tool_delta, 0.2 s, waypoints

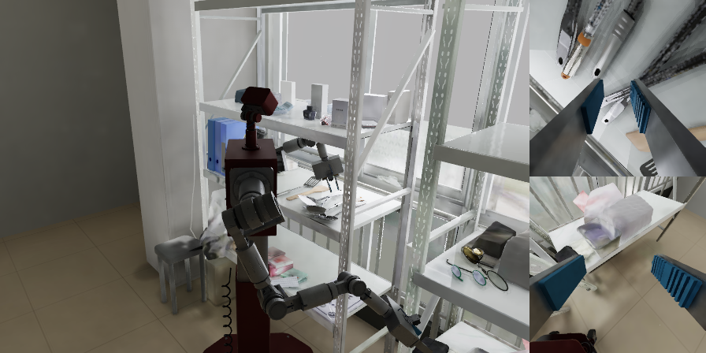R 502 931 1017, 74 67 0, 1 -2 -100, 74. L 356 759 1898, 33 94 0, -94 33 8, 30. Base. Head 50 46. Camera 825, 0 34 94, 100 0 0

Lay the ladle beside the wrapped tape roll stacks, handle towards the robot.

R500500500 L523489499498489530498 B500500500
